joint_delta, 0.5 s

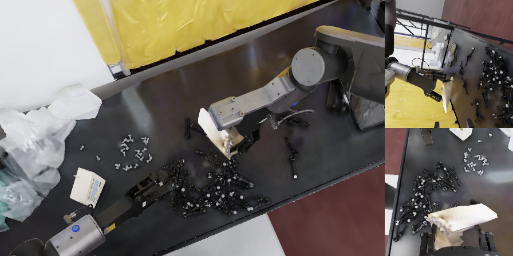R joints 72 65 -88 -111 36 27 53, 342 -110 128, -3 55 -83, 100 4 -1, 60. L joints 21 37 3 -117 38 -53 -32, 290 53 162, 26 -93 -27, -26 20 -94, 47. Camera 170 34 965, 24 -10 -97, -37 -93 0

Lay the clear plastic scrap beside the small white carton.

R467494541472504513496459 L415516570500553499508499
